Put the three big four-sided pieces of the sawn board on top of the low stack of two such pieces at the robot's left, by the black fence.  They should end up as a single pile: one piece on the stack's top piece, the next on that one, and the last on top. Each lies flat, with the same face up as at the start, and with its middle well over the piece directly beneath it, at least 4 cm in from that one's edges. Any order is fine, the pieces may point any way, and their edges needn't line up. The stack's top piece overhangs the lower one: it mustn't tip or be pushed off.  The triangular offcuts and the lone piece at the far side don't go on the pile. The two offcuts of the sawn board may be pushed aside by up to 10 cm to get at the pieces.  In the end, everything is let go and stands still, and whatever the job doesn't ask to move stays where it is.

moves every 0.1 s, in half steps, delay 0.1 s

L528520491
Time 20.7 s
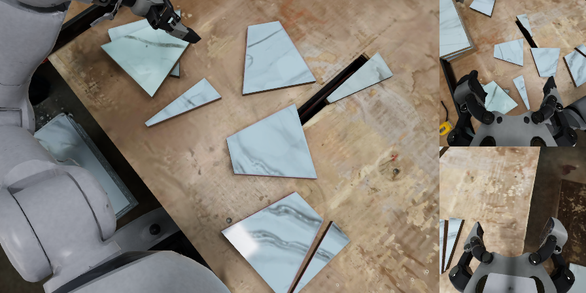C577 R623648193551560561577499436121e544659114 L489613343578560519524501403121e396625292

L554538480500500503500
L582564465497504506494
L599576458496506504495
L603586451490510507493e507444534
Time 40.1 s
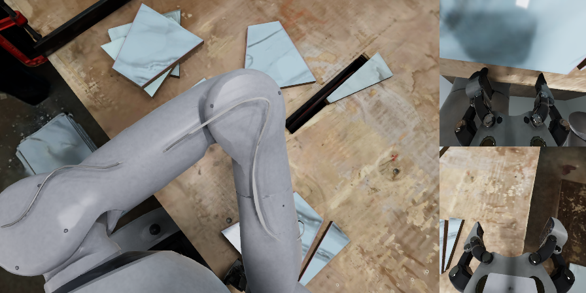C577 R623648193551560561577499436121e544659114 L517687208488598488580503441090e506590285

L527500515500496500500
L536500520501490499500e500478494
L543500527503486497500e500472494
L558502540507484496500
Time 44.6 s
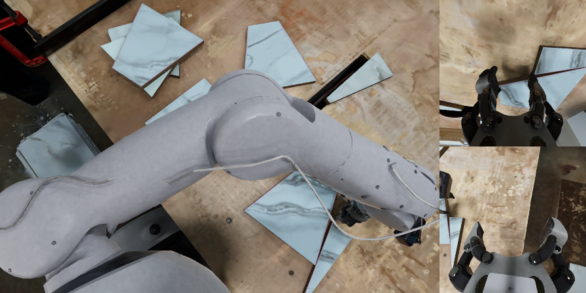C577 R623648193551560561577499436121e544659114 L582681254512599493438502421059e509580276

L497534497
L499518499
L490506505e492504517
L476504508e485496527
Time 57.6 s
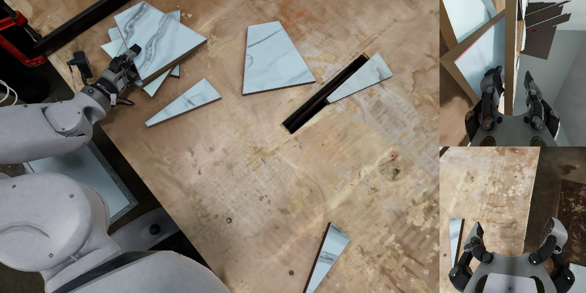C577 R623648193551560561577499436121e544659114 L450667351549525584513403522043e376593265

L503498506474502516500
L502496504486500509500
L499494504
hold
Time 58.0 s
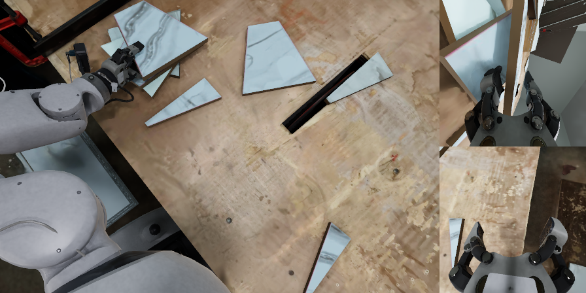C577 R623648193551560561577499436121e544659114 L450667352546540579521409534043e376587264

hold
hold
L487502479
L475500460
L468504446
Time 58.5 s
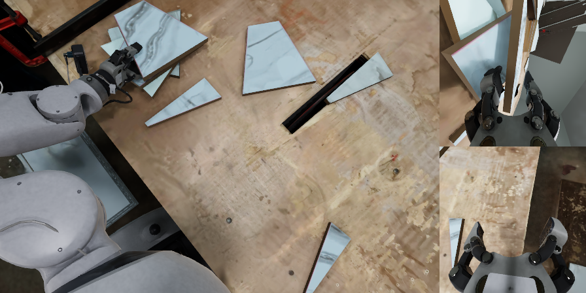C577 R623648193551560561577499436121e544659114 L449666349546540579521408534043e376585262

L467504445
L484492452503506497500
L502478463508512497500
L548462487519528488508e500500511
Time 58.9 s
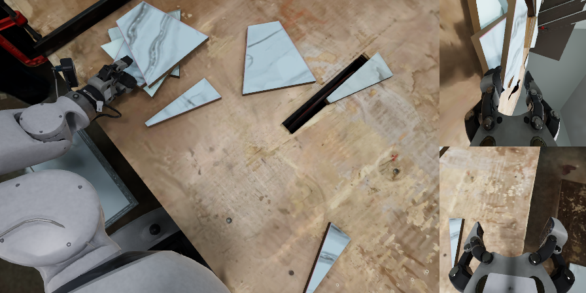C577 R623648193551560561577499436121e544659114 L445664340549537579521407531043e376582255

L588450505526542481508e500526544
L614456519525552477513
L627456528523556472509
L633474531516560477512
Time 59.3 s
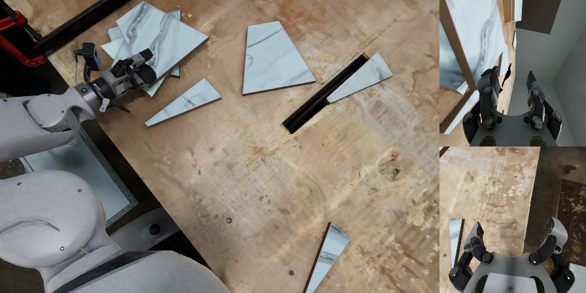C577 R623648193551560561577499436121e544659114 L464654340576516563512401509055e377587264

L635490531509564481508
L635512531504566493511
L634530529503566506508
L631542529508564521511
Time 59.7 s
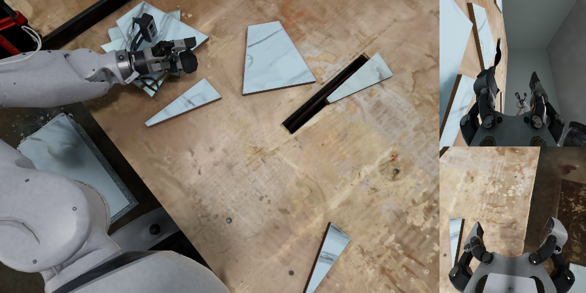C577 R623648193551560561577499436121e544659114 L491654345598504521504400501068e389597291

L628546530512560531507
L620542530521552539509
L616540529528546543506
L610530529535540541508
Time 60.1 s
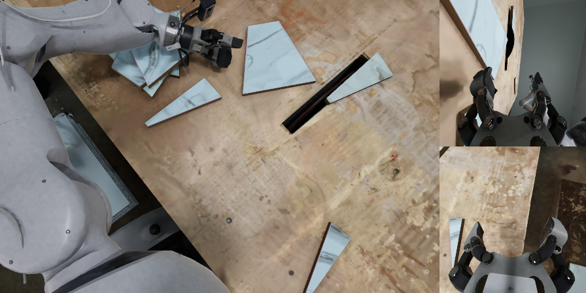C577 R623648193551560561577499436121e544659114 L515664351594529481526405485079e417598313

L607526526542538540505
L601520526548534537507e621500517
L599518526551532536505e618500506
L597516525553530531507
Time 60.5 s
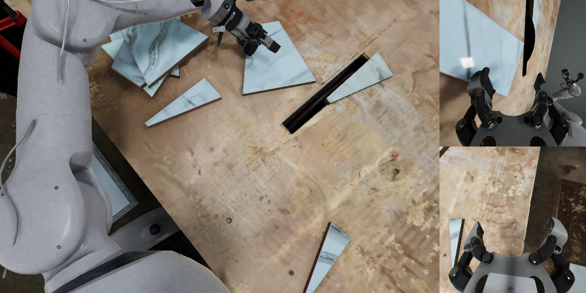C577 R623648193551560561577499436121e544659114 L535670357573562473543427448087e443597319

L597516522556530528505
L591516525559528525506
L589518525560526523500
L583524523559524519506
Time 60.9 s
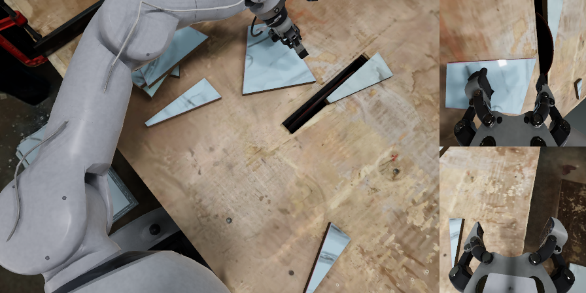C577 R623648193551560561577499436121e544659114 L554674362554583491540465415094e467596316

L581526521559526516500
L554532515543518513500
L536534509527512506500e536530479
L512522508513504504500e512522492
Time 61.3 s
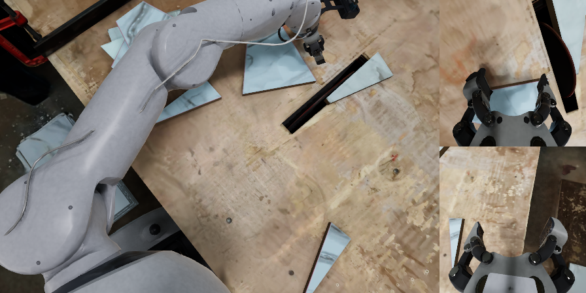C577 R623648193551560561577499436121e544659114 L568679366546587514527501404098e482598309

L506508500
hold
hold
hold
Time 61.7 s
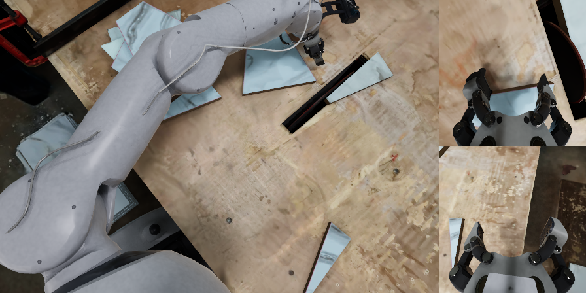C577 R623648193551560561577499436121e544659114 L569681367546587516527504404098e484601308

hold
L500522500
L500544500
L500538497
L500518497
L491502495
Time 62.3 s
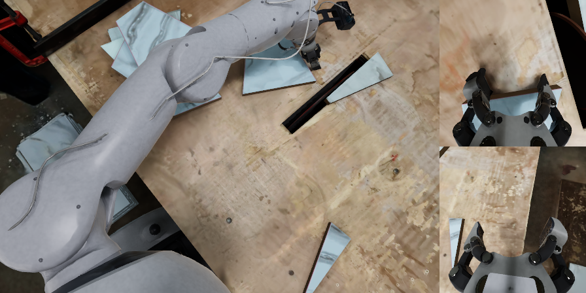C577 R623648193551560561577499436121e544659114 L569687367545588516527504404098e485605307

L478500488
L471498487496502510500
L473500485492506520500
L464502474490510531500
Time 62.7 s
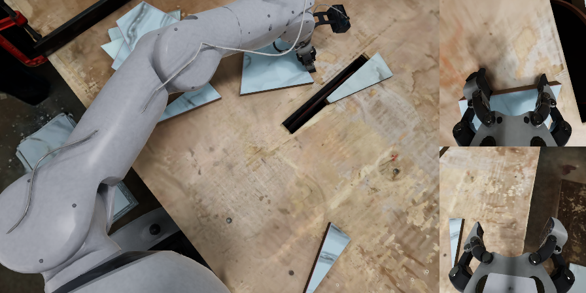C577 R623648193551560561577499436121e544659114 L565687364541590514525503403098e482601309

L448504465489514539500
L455502469494512524500
L462502479499510510500
L474498490500506503500
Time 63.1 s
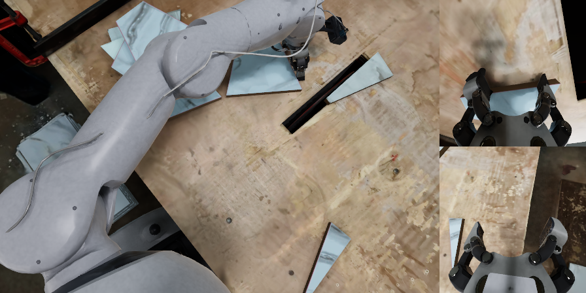C577 R623648193551560561577499436121e544659114 L556688358523597505516502401098e485601308

L490498499e482498511
Le493506504
hold
hold
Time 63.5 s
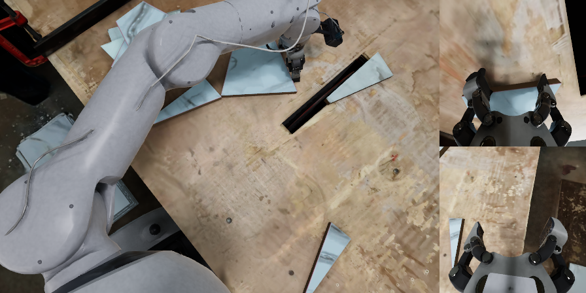C577 R623648193551560561577499436121e544659114 L554688357523597506514502401098e481598310

hold
hold
hold
L496472510501498501500
L496444519504496501500
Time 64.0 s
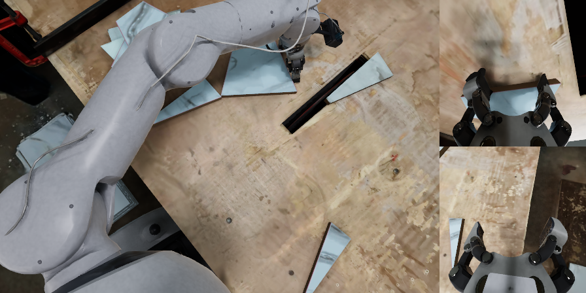C577 R623648193551560561577499436121e544659114 L554687357522597505515502401098e479597311

L462428535510488493494
L424430544511482485494
L391438526505476477491
L388442500499474469494e299480525
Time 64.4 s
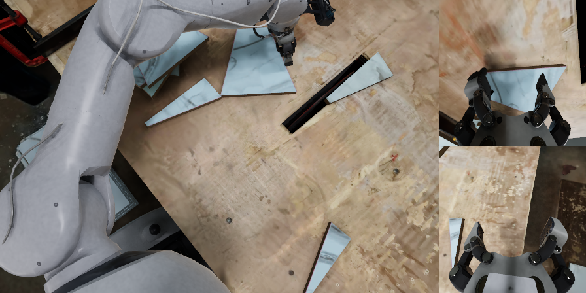C577 R623648193551560561577499436121e544659114 L543675364528595514526507404093e463588315

L386448478492472462492e281520503
L394444470488468454495
L403452475488462451493
L412460483487458452495
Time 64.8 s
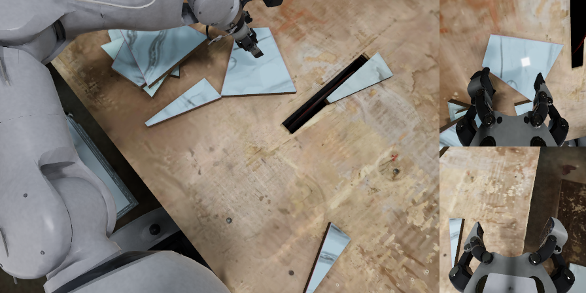C577 R623648193551560561577499436121e544659114 L519665361549585519547492412084e423590315

L441486516483452460493
L469506548480448465495
L503536579478454482493
L526560598476460494495
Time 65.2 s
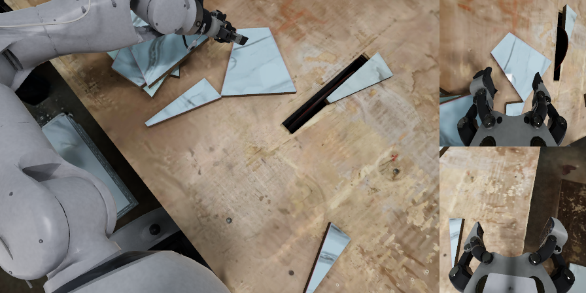C577 R623648193551560561577499436121e544659114 L510664366563572529569465436077e407598308

L547560604480468504493
L552562603482472513495
L557548591487474532492e665510537
L558536576492476547494e683530515
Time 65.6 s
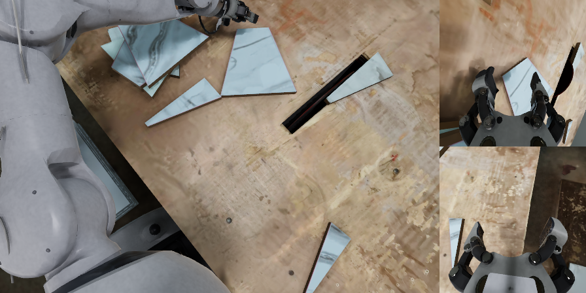C577 R623648193551560561577499436121e544659114 L519675386551580531584462461069e433592317

L554512536496480551491
L534498510502484557494
L518504501504492542495
L508520497504496528500
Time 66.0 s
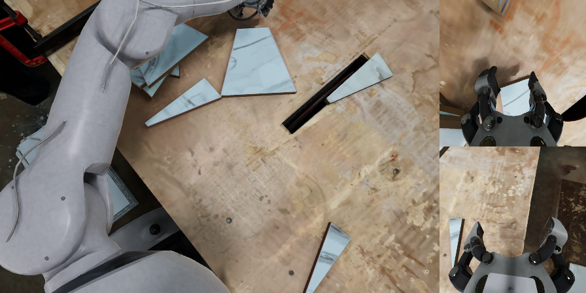C577 R623648193551560561577499436121e544659114 L526677393514593534597495474061e465596317

L496520499502496515500
L500508500
hold
hold
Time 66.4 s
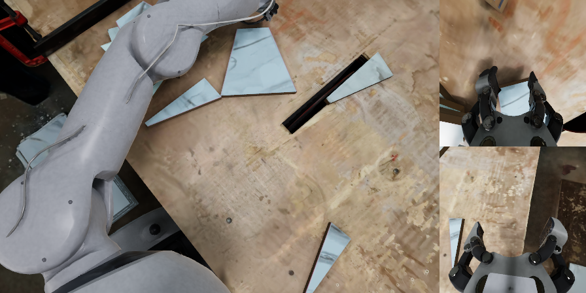C577 R623648193551560561577499436121e544659114 L527680392505594535597504476059e475599313

L496522502
L494544500
L500538494
L504518496
L505502488
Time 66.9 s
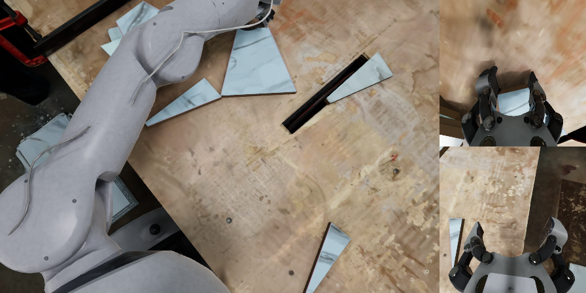C577 R623648193551560561577499436121e544659114 L525686392504594535597505476059e475602313

L505500474
L510498466496504499500
L516498463491506497500
L517500450489508500500
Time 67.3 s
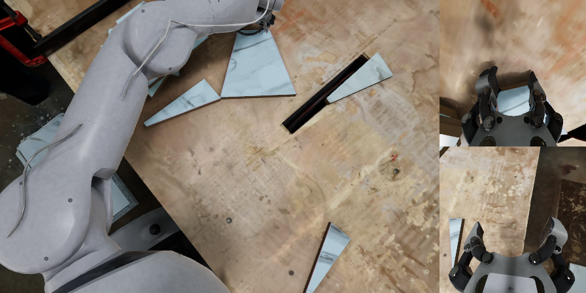C577 R623648193551560561577499436121e544659114 L526686389504594535597505476059e472599315

L518500437486510500500
L520498426486512500500
L517498420487512502500
L517498415489514503500e473488508
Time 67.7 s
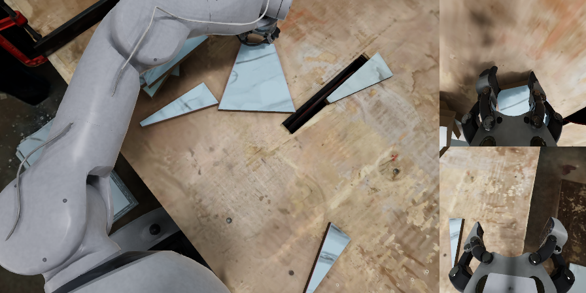C577 R623648193551560561577499436121e544659114 L529687375505597525595503468059e468595316

L515498413489514503500e475492507
L517500406487514502500
L512498408490514502500
L510496411493514502500
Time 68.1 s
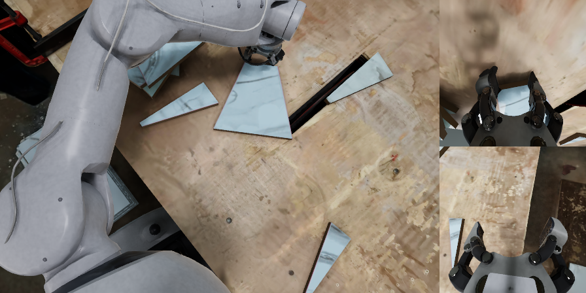C577 R623648193551560561577499436121e544659114 L531687357504598518591503459059e464592317

L507496411494514500500
L504496408494516500500
L501496408494514500500
L500496409497514500500
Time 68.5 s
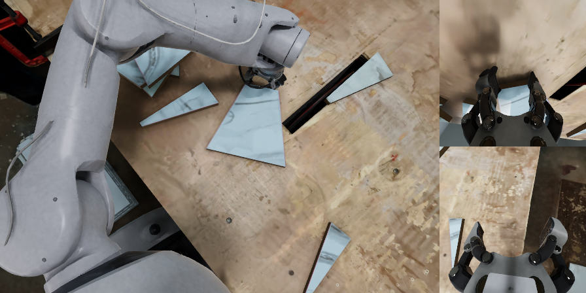C577 R623648193551560561577499436121e544659114 L532687340504599514587503451059e460590318

L497496410497514500500
L493498408497514500500
L491498410499514499500
L487498408499514499500
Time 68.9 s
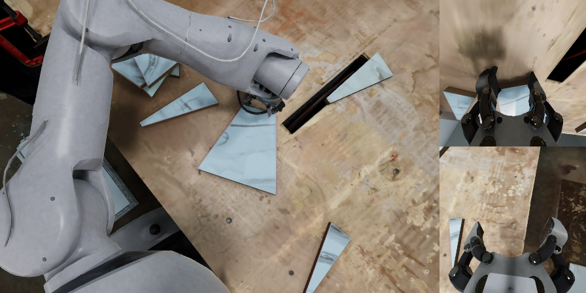C577 R623648193551560561577499436121e544659114 L530686322505599513582503443059e457589318

L484498409499514499500
L478500409499514499500
L477500410499512499500
L473498415500512500500
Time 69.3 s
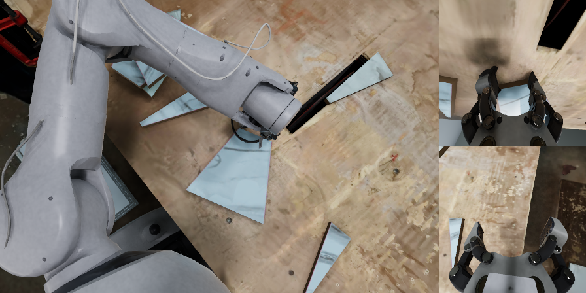C577 R623648193551560561577499436121e544659114 L527686304508599512577502436059e455587318

L472496416501514501500
L469498416501514501500e526462486
L467498418500512500500
L465500418499512501500
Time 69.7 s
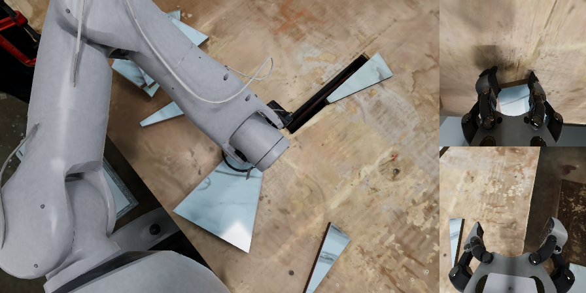C577 R623648193551560561577499436121e544659114 L521686288509599512572502430059e460580316

L462500418499512501500e531482488
L465500429499510501500e531482488
L468500440499508501500
L477500457
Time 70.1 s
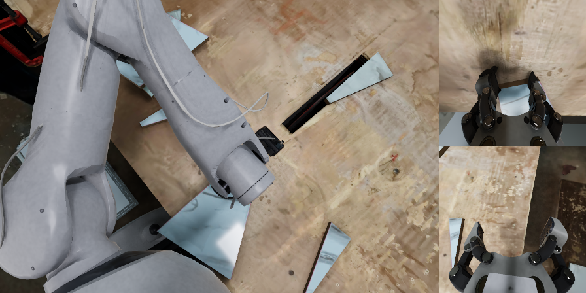C577 R623648193551560561577499436121e544659114 L514686273509599511567502426059e465578314

L482500464499504501500e526478484
L491500481e522476485
L497498497
hold
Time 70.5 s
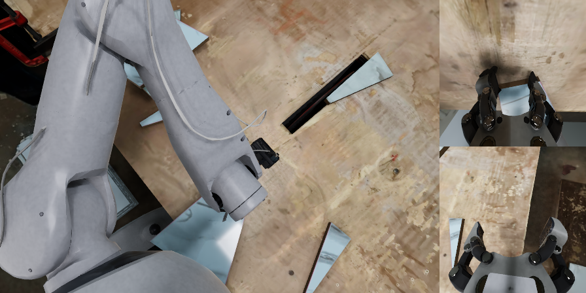C577 R623648193551560561577499436121e544659114 L511686268509599510566502425059e468575312

hold
hold
L513476501494502495500
L524452501488502489500
L549436494474502473500e421464506
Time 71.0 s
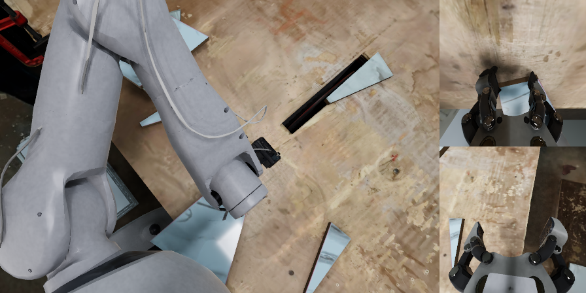C577 R623648193551560561577499436121e544659114 L512683267511599507565499424059e465574312

L569434482462504459500e403482510
L565444489460504455500
L562454484457502455500
L553464487457500455500
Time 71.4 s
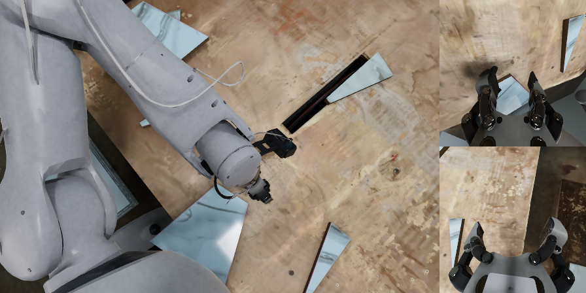C577 R623648193551560561577499436121e544659114 L526671263539590480555459427059e447574315

L551474493457500452500e427574514
L533488503460498452500e431580509
L523496511461494450500
L491514527467484450500
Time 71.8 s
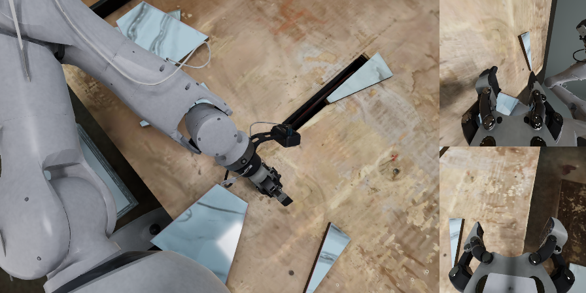C577 R623648193551560561577499436121e544659114 L537664260568558455530422445059e432587317

L460532542471478451500
L414534545477466460500
L384534545485456469500e395542460
L369512520488454478500
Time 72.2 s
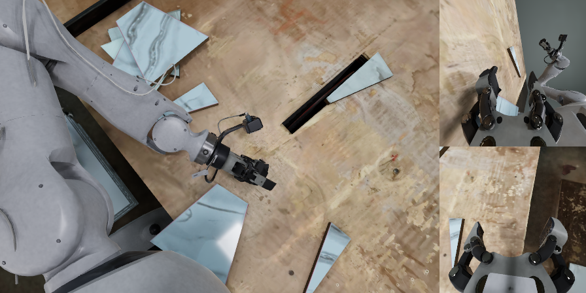C577 R623648193551560561577499436121e544659114 L528667268591521463506408462059e419597314

L366498503491456483500
L368490483493460490500
L369494471493462499500
L375498455492466506500e471480476
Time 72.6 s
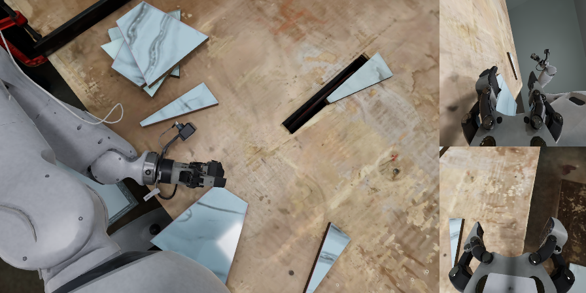C577 R623648193551560561577499436121e544659114 L501665268599507492504406467059e400599304

L379508445492472512500e515496514
L384522428486482517500
L388532420481488520500
L395540422478488518500e575614546
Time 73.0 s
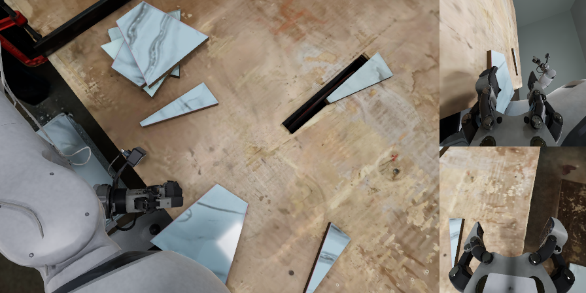C577 R623648193551560561577499436121e544659114 L480666259599513508515405473059e397597301

L402548420475490518500e583638555
L403558407471498511500e575650546
L389576391465502511500e551652515
L414578398468504505500e547648503
